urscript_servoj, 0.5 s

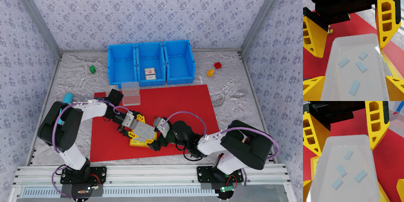R joints 54 85 14 47 -10 -2, 180 -4 65, 38 83 -40, 90 -43 -5, 93. L joints -26 97 47 -30 61 91, 194 56 70, -30 -83 -48, -89 42 -17, 67. Camera -169 -5 950, 50 0 -86, -1 -100 -1
servoj([0.9442, 1.4761, 0.2387, 0.8279, -0.1732, -0.0289]) # right
rq_move(2) # right
servoj([-0.4594, 1.6900, 0.8163, -0.5269, 1.0592, 1.5864]) # left
rq_move(74) # left

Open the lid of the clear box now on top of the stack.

servoj([0.8481, 1.4818, 0.2530, 0.8065, -0.2889, -0.0034]) # right
rq_move(0) # right
servoj([-0.4608, 1.6938, 0.8215, -0.5551, 1.0574, 1.5999]) # left
rq_move(79) # left
